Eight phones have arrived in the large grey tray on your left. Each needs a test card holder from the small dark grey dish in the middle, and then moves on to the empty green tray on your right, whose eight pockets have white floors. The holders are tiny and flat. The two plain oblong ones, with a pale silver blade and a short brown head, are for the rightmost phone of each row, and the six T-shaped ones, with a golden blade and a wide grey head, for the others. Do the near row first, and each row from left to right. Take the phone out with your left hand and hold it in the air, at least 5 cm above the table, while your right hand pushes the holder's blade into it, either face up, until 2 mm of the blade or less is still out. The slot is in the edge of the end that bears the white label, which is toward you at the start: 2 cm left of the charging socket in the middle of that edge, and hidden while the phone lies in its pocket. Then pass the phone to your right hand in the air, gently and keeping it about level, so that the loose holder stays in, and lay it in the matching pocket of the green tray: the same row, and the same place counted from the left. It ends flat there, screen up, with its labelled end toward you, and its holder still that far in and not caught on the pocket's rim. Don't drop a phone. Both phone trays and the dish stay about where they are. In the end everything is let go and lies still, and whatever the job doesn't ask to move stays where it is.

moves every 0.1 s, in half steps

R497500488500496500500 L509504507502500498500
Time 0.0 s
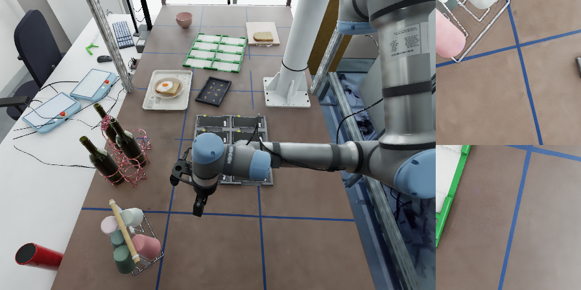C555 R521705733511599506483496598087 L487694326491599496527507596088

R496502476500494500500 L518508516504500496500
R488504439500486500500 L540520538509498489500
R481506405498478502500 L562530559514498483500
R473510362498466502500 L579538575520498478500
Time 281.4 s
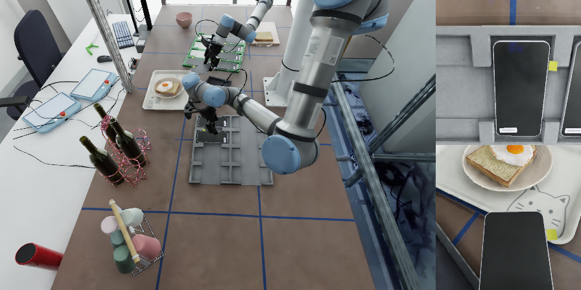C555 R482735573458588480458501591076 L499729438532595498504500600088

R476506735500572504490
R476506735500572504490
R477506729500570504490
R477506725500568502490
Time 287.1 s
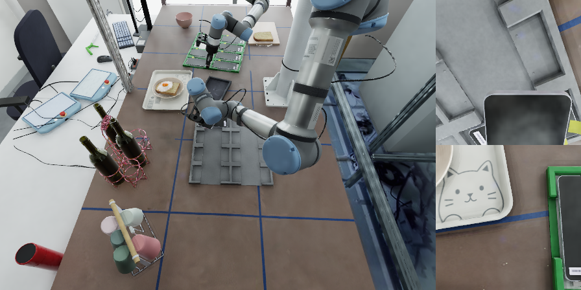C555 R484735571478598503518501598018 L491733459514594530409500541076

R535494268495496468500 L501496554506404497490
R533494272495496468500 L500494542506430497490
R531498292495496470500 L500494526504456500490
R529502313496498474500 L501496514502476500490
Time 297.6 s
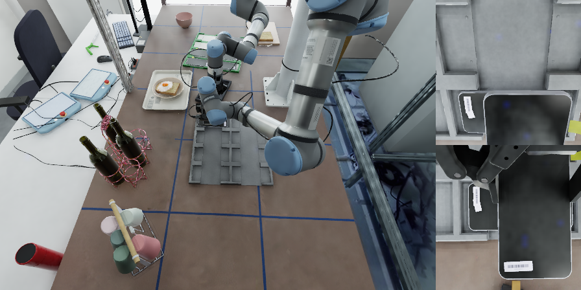C555 R497728493500600500400500504012 L491732465502593536400501505076

R499500492
R499500494
hold
hold
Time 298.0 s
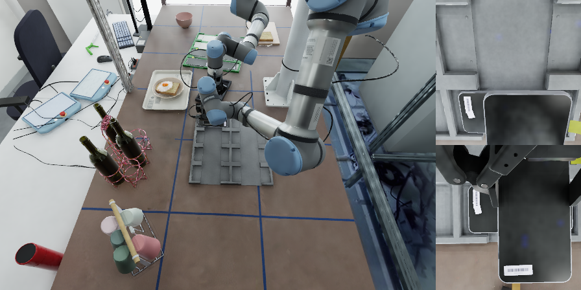C555 R497729493500600501400500504012 L491732465502593536400501505076

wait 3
R502500496
R501500492
R501500486
R501500484
R499500486
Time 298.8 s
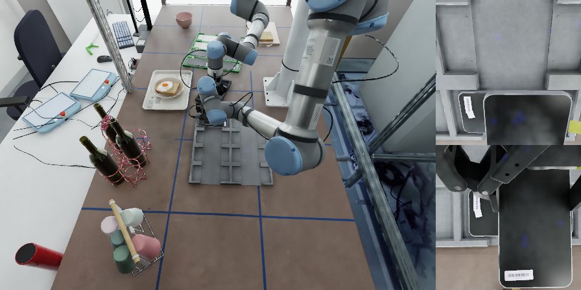C555 R497728491500600500400500504012 L491732465502593536400501505076

R499500492
R500500496
hold
R500502498500500498540
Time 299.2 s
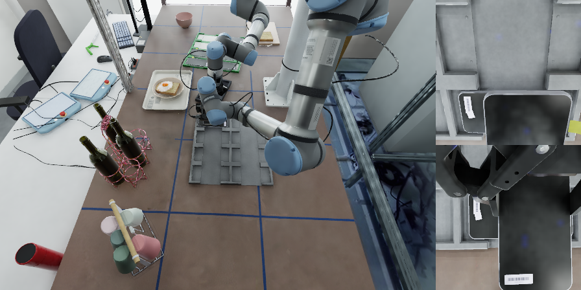C555 R497729490500600501400500504012 L491732465502593536400501505076

R500502498500500498540
R500500500500500498540
R500500502500500500540
R501498510498500500540
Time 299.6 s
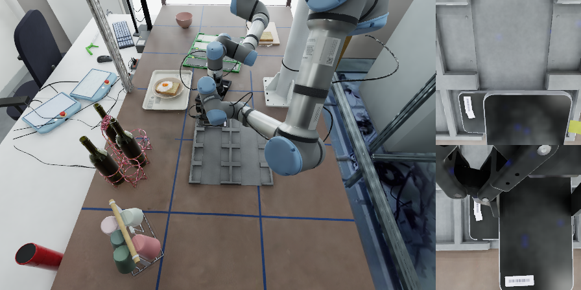C555 R497729490500600501400500504046 L491732465502593536400501505076

R500500518496500500540
R494502521484500499536
R488506521470500501536
R480508518452500500525
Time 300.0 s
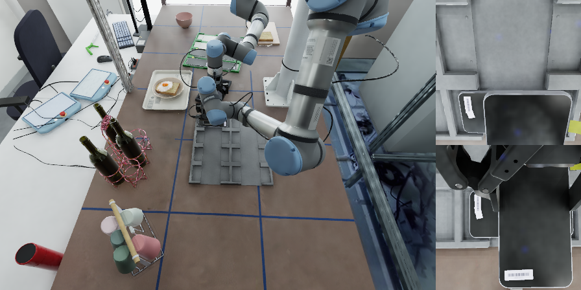C555 R497729492500600494400500504082 L491732465502593536400501505076

R475510514436500502510
R473510511434500502500
R475508510434500502500
R481506510448500501500
